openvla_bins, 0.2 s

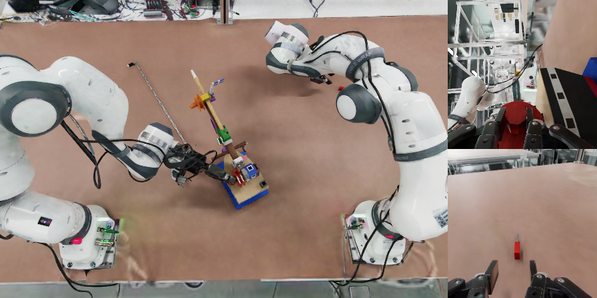R 462 -310 1158, 81 45 37, -34 88 -33, 40. L 27 109 920, 90 43 -10, -3 28 96, 25. Camera 1042, -1 -34 -94

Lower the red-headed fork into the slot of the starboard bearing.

142 137 137 128 128 128 119 127 128 129 127 128 128 1
